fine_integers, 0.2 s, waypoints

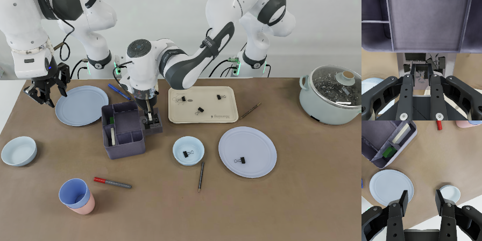R 529 -385 292, 1 -6 -100, 84 -53 4, 48. L 468 -122 93, -1 0 -100, -98 -22 0, 24. Camera 1041 -33 886, -58 3 -81, 3 100 2
52918,-38509,29173,27052,14878,-342,4844,46821,-12182,9337,24508,-19642,-105,2403

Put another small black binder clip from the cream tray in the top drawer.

52902,-38509,29162,27060,14858,-341,4897,47215,-12272,8624,24324,-19823,-113,36
